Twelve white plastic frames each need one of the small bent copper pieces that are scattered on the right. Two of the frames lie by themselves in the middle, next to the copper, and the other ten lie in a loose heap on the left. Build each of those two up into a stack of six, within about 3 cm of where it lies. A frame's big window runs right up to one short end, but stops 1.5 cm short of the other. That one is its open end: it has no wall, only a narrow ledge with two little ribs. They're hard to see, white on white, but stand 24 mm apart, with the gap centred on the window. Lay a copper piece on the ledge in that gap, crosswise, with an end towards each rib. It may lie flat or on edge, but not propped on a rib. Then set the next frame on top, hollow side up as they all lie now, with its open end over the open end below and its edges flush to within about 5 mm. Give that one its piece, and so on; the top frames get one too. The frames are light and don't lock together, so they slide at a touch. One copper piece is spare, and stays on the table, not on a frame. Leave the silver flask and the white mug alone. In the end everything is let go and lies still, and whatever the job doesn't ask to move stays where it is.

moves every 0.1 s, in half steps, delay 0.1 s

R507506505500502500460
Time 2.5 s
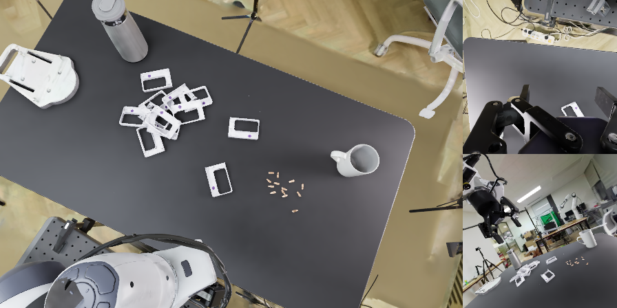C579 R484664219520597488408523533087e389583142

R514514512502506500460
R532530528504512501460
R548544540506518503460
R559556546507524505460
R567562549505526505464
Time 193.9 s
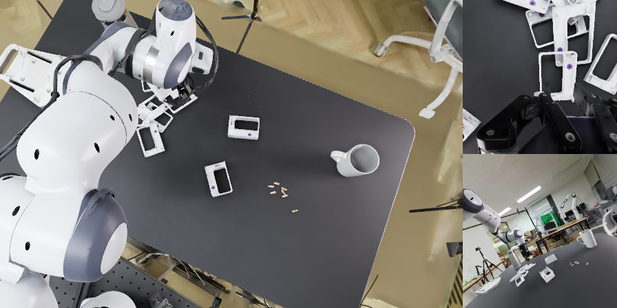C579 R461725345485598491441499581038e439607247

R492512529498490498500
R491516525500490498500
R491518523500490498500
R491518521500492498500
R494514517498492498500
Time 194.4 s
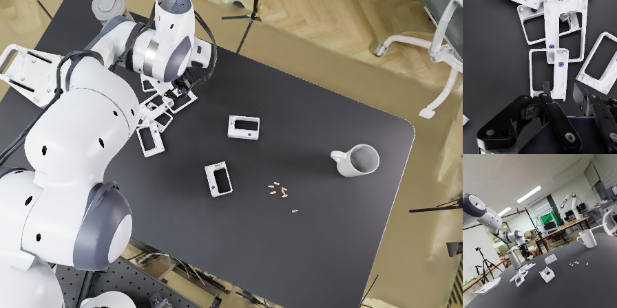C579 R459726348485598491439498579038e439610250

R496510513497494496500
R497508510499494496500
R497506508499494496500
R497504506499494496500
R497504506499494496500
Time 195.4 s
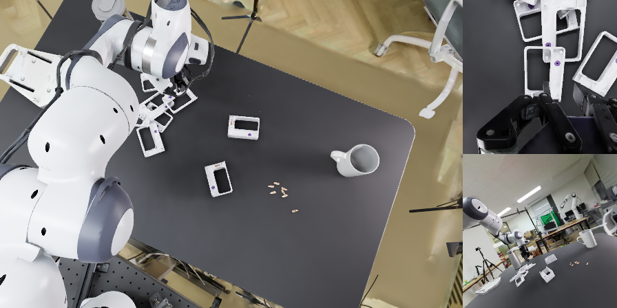C579 R458728350486599490437499577038e439613251

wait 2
R499516496
R497530496
R497530496
R497536496500500502500
R498534500
R499526504
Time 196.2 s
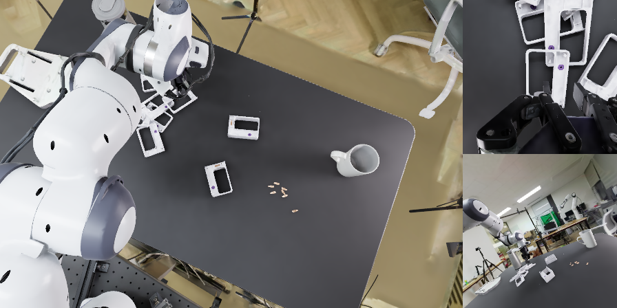C579 R458732348486598487436501577038e439615252

R499522508
R497520510
R497514510
R497514510
R497514510
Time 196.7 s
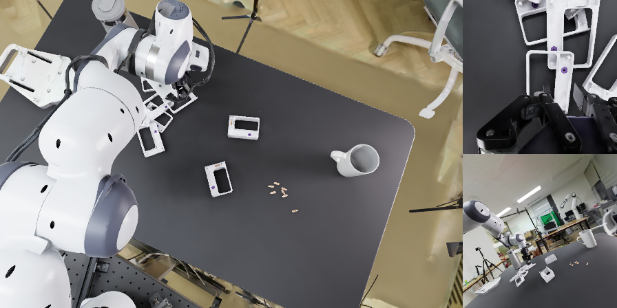C579 R458735347486598487436501577038e439616253

R497516510
R495516509
R495514509
R495514509
R495512509
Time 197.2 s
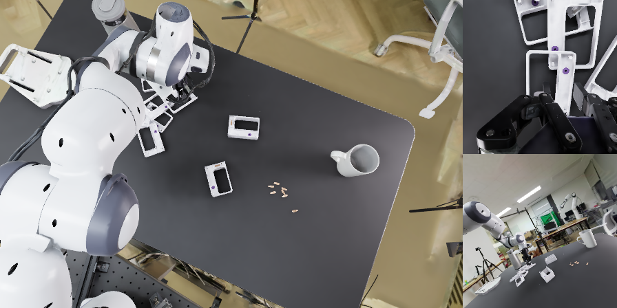C579 R458737347486598487436501577038e439617253

R495510509
R495508511
R495506511
R495504511
R495504507
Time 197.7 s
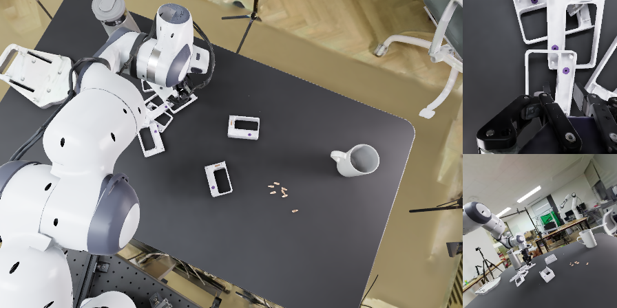C579 R458738348486598488436500577038e439618253

R494502503
R496502501
R496500499
R497500496
R497500496
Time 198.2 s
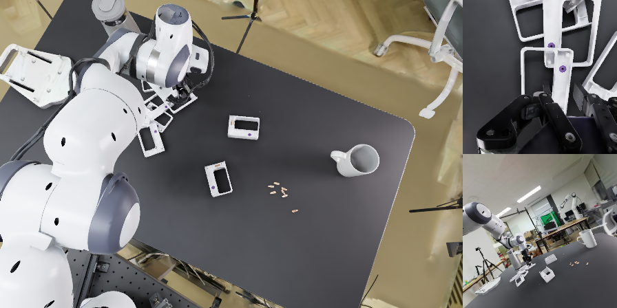C579 R457739349486598489436499577038e439618253

R497498496
R497498496
R498496498
R500496498
R500496498
R500496498
R500496498
R500496498
R500496498
R500496498
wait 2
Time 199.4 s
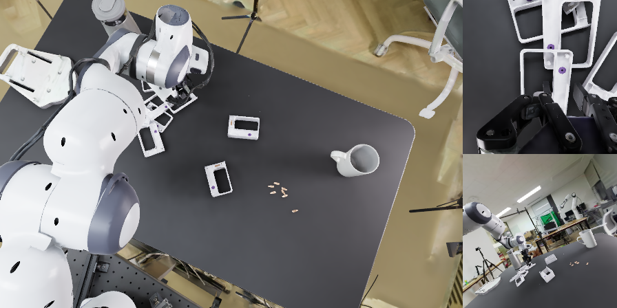C579 R457739349485598489437499577038e439618253

R502500498500500500462
R502500498500500500462
R502500500500500500465
R502500500500500500474
R502500500500500500479
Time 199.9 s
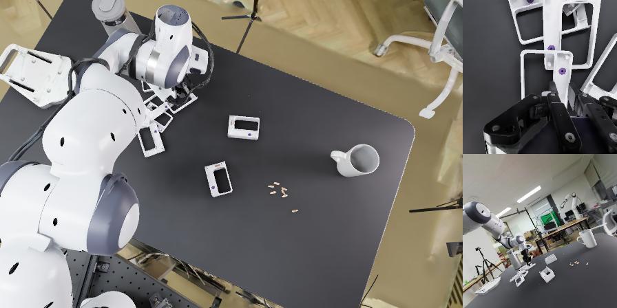C579 R457738348485598489437499577021e439617253

R502500500500500500479
R502500500500500500479
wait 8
R500492502
R500484502
R503464504502496500490
R505444503502490500490
R515426476504476499490
R523414446506464499490
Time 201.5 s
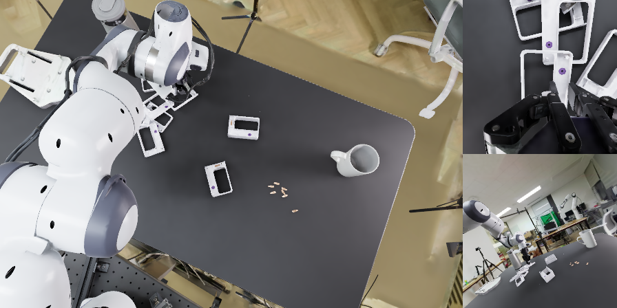C579 R458733350486599492434497575021e439613251

R531432415504458499490
R534454396506458497490
R532478395506460497490
R528494393505460495490
R526498394505458495490
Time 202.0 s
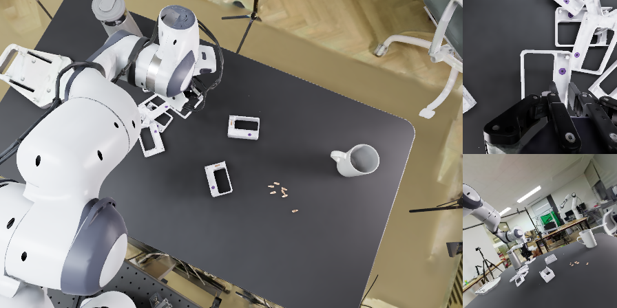C579 R465724338487599493419494559021e441601243

R523498400505460495490
R525494402507460495490
R527492401507460495490
R527490405507460495490
R527488405507460493490
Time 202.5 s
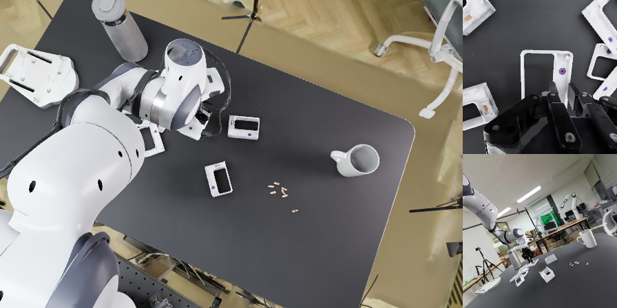C579 R471725318490599494407493537021e442591233

R527488405507458493490
R526488410507460493490
R528490409507460493490
R530490409507458493490
R528490413505460493490
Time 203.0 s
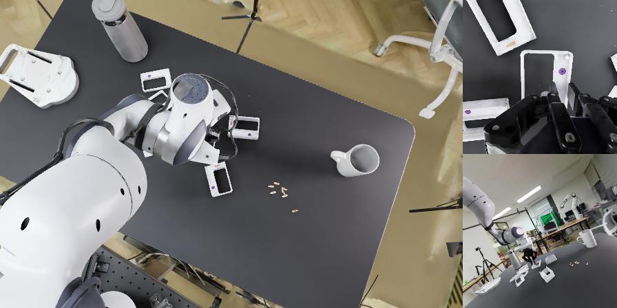C579 R478725301493600496401494515021e442584224

R530488413505460493490
R529488417505460493490
R528488423505460493490
R521488445505470493490
R516490455505474493490
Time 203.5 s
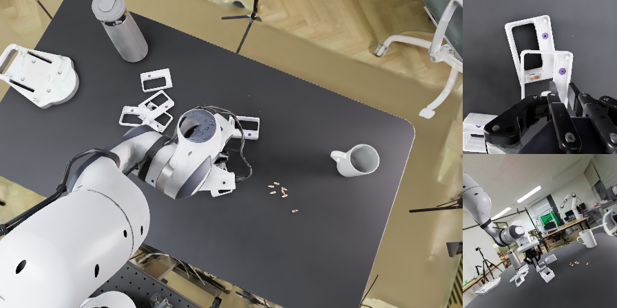C579 R483725285496600498400495494021e442579216

R513492466503476494490
R514494470503476495490
R515494476503478495490
R516494482503482495490
R513492488503486495490
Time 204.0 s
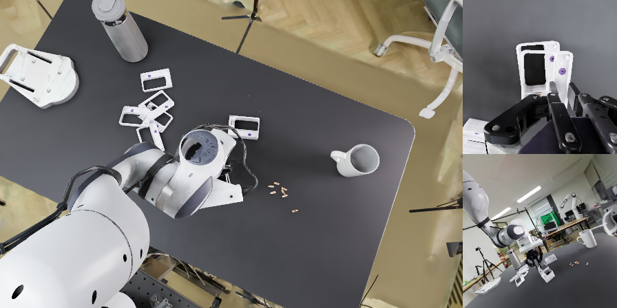C579 R485726277497600499402497483021e442577212

R510498497503486495490
R506502503501486496490
R507508507501486496490
R507510509501488496490
R508508511501490496490
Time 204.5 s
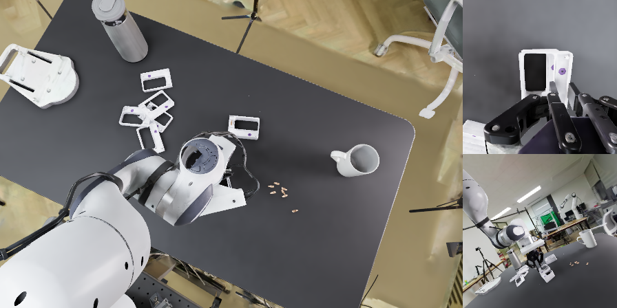C579 R486727275498600499403498478021e442577211

R508508513501492496490
R510506513502494498490
R510504515502494498490
R510504515502494498490
R508504517
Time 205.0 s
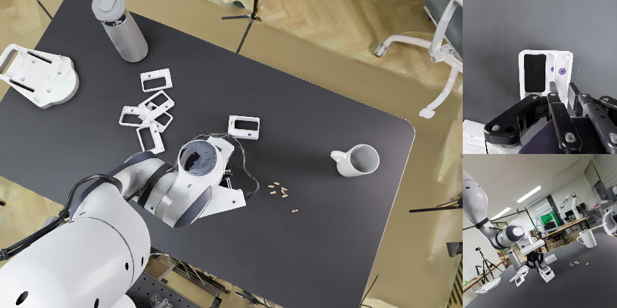C579 R486727275499600500403499476021e442577211

R508504515
R506504513
R507504509
R505504507
R503502504
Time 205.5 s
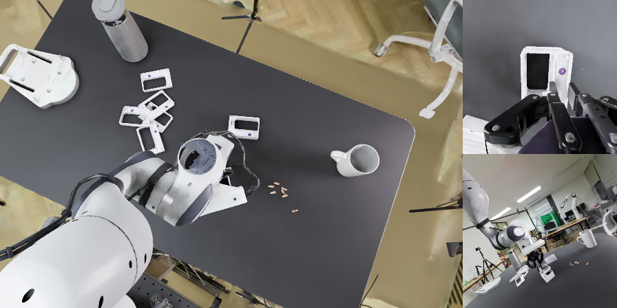C579 R487727276499600500404500474021e443577211

hold
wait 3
R500504498
R499510496
R499510496502502500490
R500512498
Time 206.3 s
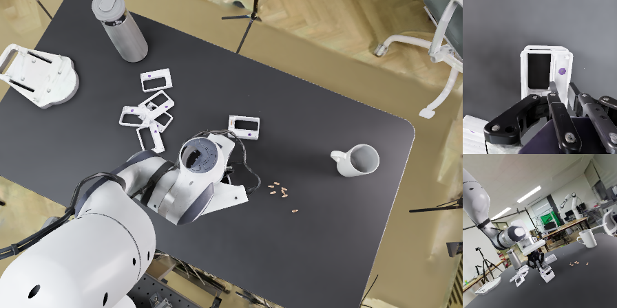C579 R487728277499600500404499474021e444578212

R499512496
R499512496
R497512496
R499512496
R499510496
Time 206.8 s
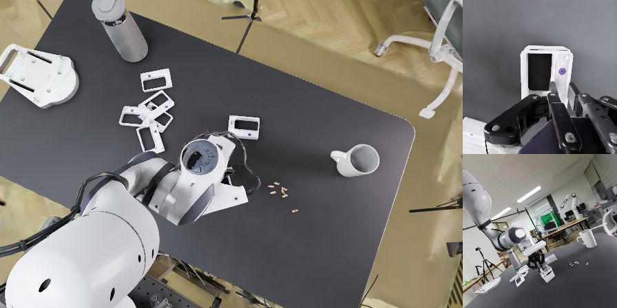C579 R487730277499600501403500474021e445579213

R499508496
R499508496
R499506496
R501504496
R501502496
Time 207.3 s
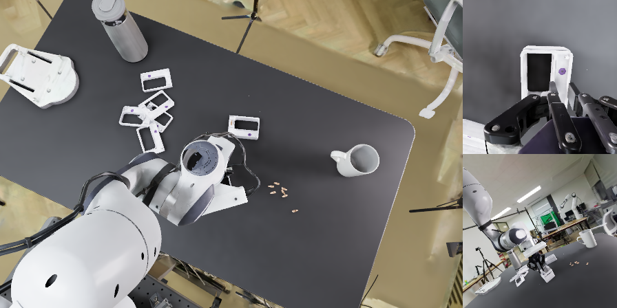C579 R487731277499600501403499474021e445579214

hold
R501502496
R499502496
R499502496
R499500496
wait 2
R500498498498500500524
R498498500498500500524
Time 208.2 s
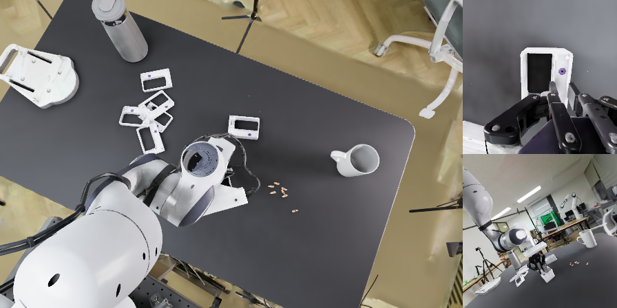C579 R487732276499600501403500475021e445579214

R498498500500500500524
R498498500500500500516
R498498500500500500507
hold
hold
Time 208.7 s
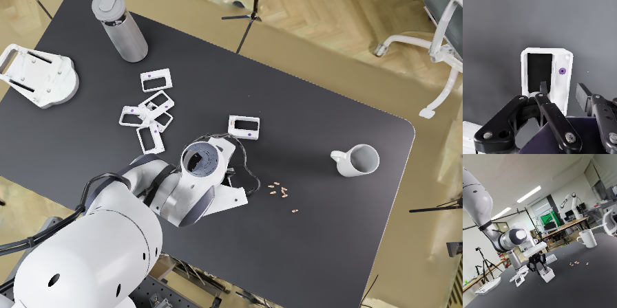C579 R487732277499600501403500474045e445579214

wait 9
R498490500
R498482500
R504468497500510500468
R507456495498518502468
R523458491498532502471
R539464487498542502480
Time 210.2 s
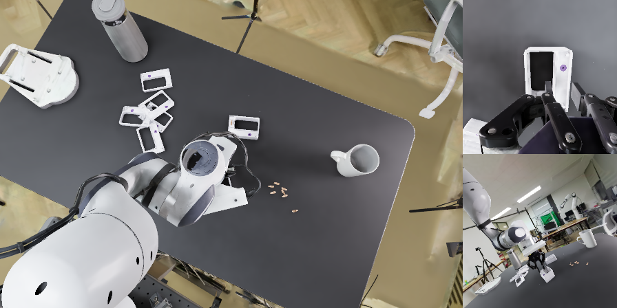C579 R488727277500600502402501482023e444578212

R553476487498548502490
R559488488499550504500
R561496492499552504500
R562502494499552504500
R564506495499552504500
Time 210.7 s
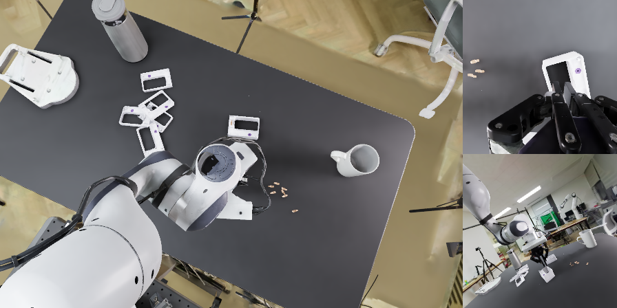C579 R499723273502600502401501513012e443577210

R564512497497554506500
R566516497497554506500
R568518499497554506500
R568520499499552504500
R568520499499552504500
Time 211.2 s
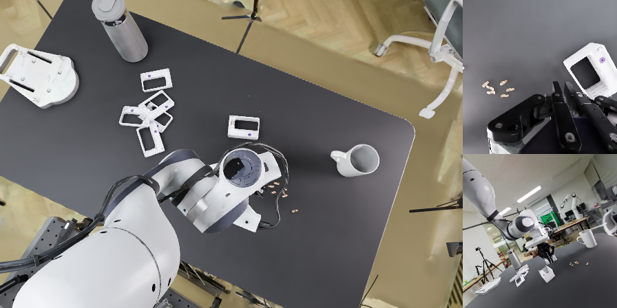C579 R510722270502600501411501545012e446578210

R568520499499552504500
R568520499499554506500
R568522499499554506500
R568526499499554506500
R566536499497552506500
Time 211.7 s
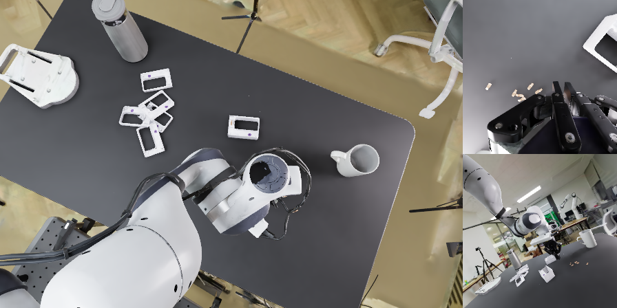C579 R522722268502600502431500572012e451581213

R564544499497552505500
R559556500497552505500
R551566501499552504500
R537558505499538504500
R531558508499534504500
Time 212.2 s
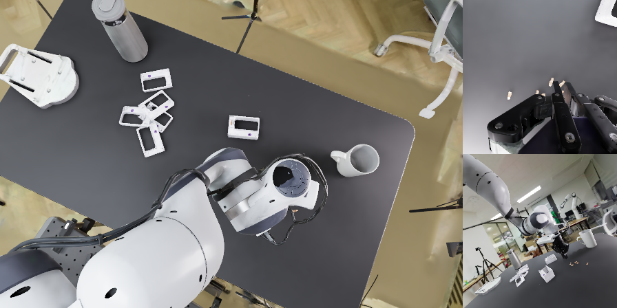C579 R530728266501600501457500590012e456586216

R527554508498532502500
R527552508500530502500
R523548507500524502500
R521546507500516500500
R519544507500512500500
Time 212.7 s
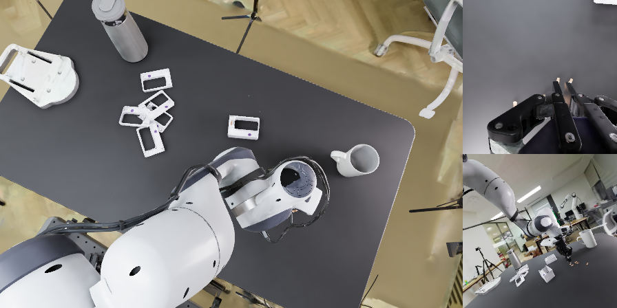C579 R533733266500600500472500596012e459590220

R515542508500510500500
R515542506500508500500
R513540506
R513540506
R511534507
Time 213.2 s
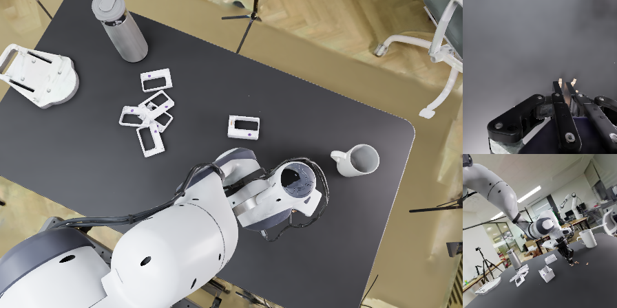C579 R533736266501600500476500597012e460592221

R511530507
R511526507
R511522507
R511522507
R509522507
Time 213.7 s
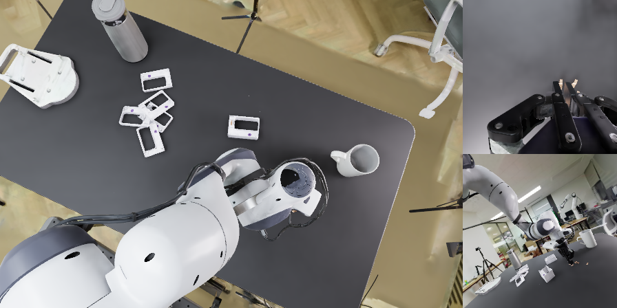C579 R534737266501600500477500597012e461593222

R509522505
R506516503
R504510501
hold
hold
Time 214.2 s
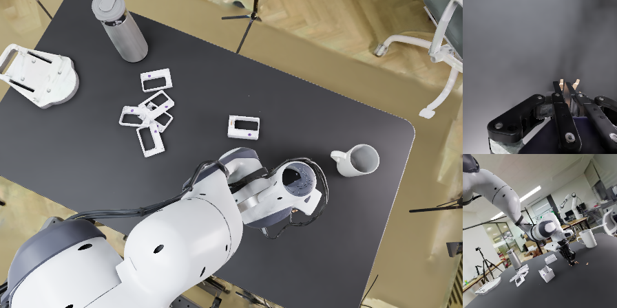C579 R535741267500600500477500597012e462595224

R500494500
R498494498
R498496498
R495496497
R495496497
R495496497
R495496497
R495496497
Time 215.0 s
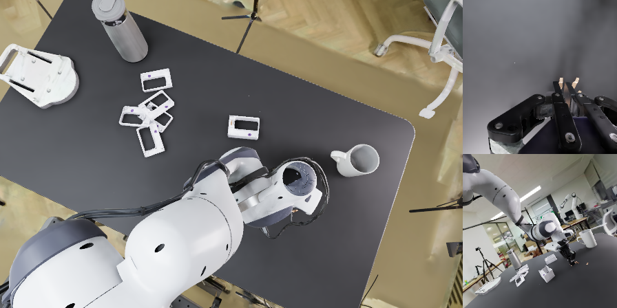C579 R535741267501600500477500597012e462595224

R495496497
R495496497
R495496497
R495496497
R498496498
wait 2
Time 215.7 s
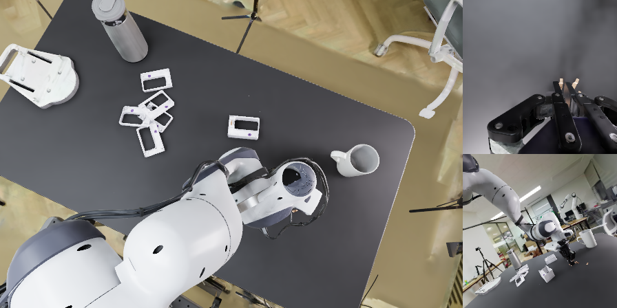C579 R535740267501600500477500597012e462595223

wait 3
R500502500
R500504500
R500504500
R500506502
R500506502
R500508502
R500508502
R500508502
R501510504
R501510504
R501510504
R503512504
R503512504
R505510503
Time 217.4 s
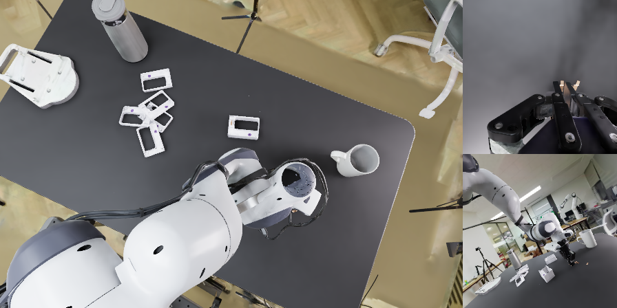C579 R534741267500600500477500597012e462595223

R506506503
R509504505
R509502507
R509502507
R507502505
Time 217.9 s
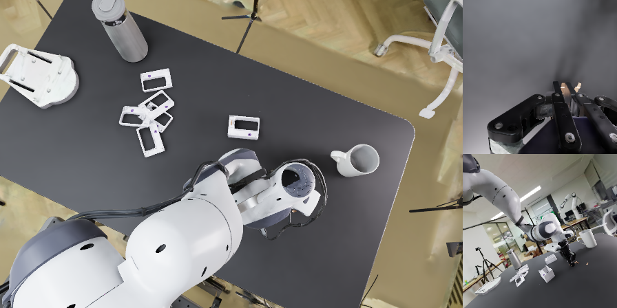C579 R534742267500600500477500597012e463595224

R505502503
hold
hold
hold
hold
R500502498500498502488
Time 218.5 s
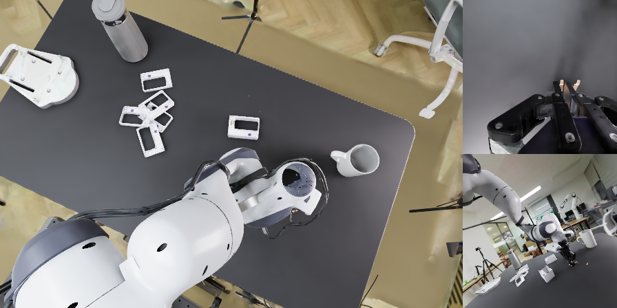C579 R535742267500600500477500597012e463596224

R500502498500498502488
R500502498498498500490
R500502498498500500495
R498502498498500500495
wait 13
R498494498
R498488498
R498470498
R498452498
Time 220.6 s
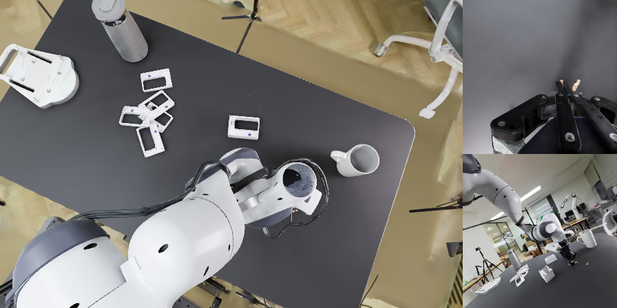C579 R535742267500600501476499597004e462595223

R492414501
R484380504
R456382514
R428400522
R410428522500500500495
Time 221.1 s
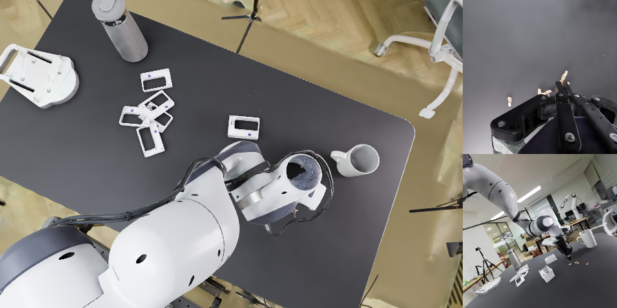C579 R533730272500600501475499597004e458591222

R400454520
R398468520
R402472520
R402474524
R403472527
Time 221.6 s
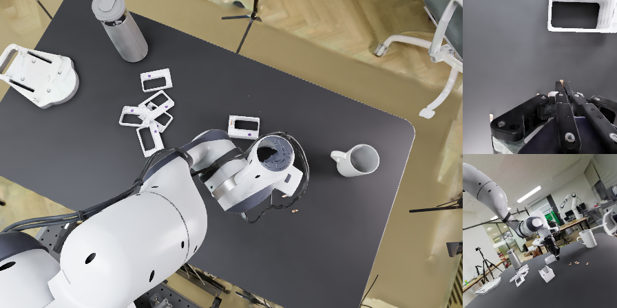C579 R516727278498600499474500597004e450586221

R407472527
R407474529
R413474526503500495495
R422476521
R441474512
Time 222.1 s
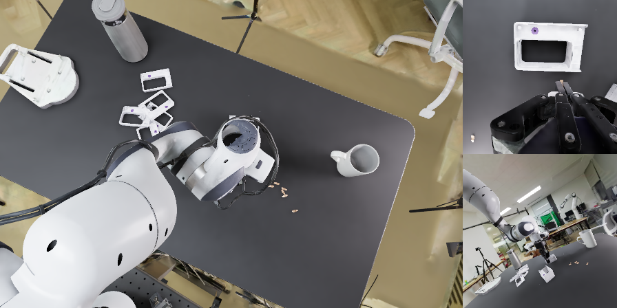C579 R500727286498600499473500596004e444583222

R452478507
R462480503503502495495
R464482503
R472482500
R479486497
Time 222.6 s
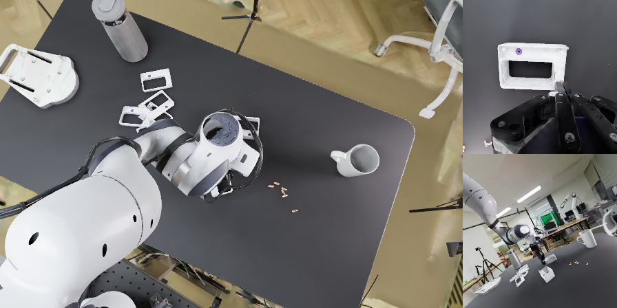C579 R494728289498600499473501596004e442583223

R487490494
R491490493
R493492495
R494494497
R495496497
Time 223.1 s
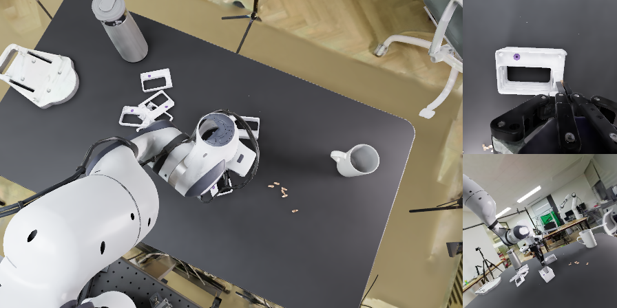C579 R493729288498600499473500596004e441583223

R495498497
R495500497
R496500499
R496498499
R496496499
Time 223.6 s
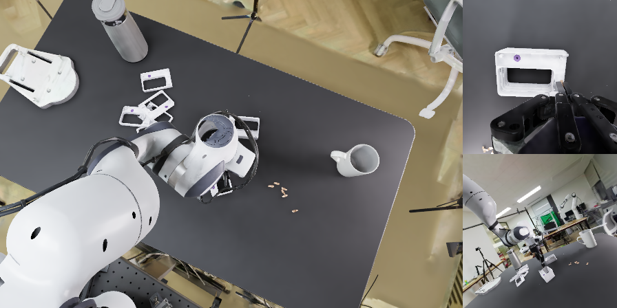C579 R493730288499600499473501596004e442583224

R496494501
R496492501
R496490501
R498490500
R496490499
